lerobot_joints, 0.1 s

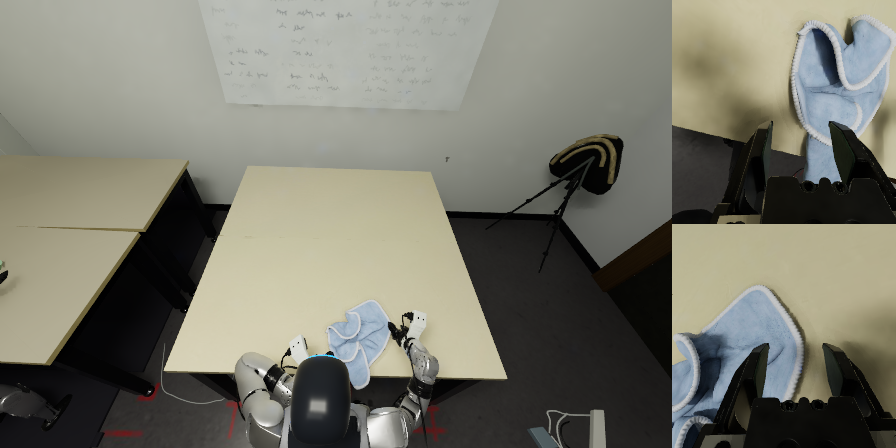R joints -25 -27 -37 -14 53 83 -4, 322 -250 55, 77 16 -62, -10 -93 -36, 46. L joints -68 43 -96 -56 -95 -60 92, 205 5 63, 55 -35 -75, 34 -73 59, 47. Camera -57 -2 1018, 67 -2 -74, 0 -100 3
{"right_j1.pos": -24.7, "right_j2.pos": -27.2, "right_j3.pos": -37.2, "right_j4.pos": -13.8, "right_j5.pos": 53.1, "right_j6.pos": 83.0, "right_j7.pos": -3.8, "right_grip.pos": 56, "left_j1.pos": -68.1, "left_j2.pos": 43.4, "left_j3.pos": -95.8, "left_j4.pos": -56.1, "left_j5.pos": -95.4, "left_j6.pos": -60.4, "left_j7.pos": 91.9, "left_grip.pos": 57}

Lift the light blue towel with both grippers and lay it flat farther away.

{"right_j1.pos": -24.4, "right_j2.pos": -27.3, "right_j3.pos": -37.6, "right_j4.pos": -13.8, "right_j5.pos": 53.2, "right_j6.pos": 83.1, "right_j7.pos": -3.9, "right_grip.pos": 56, "left_j1.pos": -69.5, "left_j2.pos": 43.1, "left_j3.pos": -97.1, "left_j4.pos": -55.9, "left_j5.pos": -94.4, "left_j6.pos": -62.0, "left_j7.pos": 91.9, "left_grip.pos": 56}
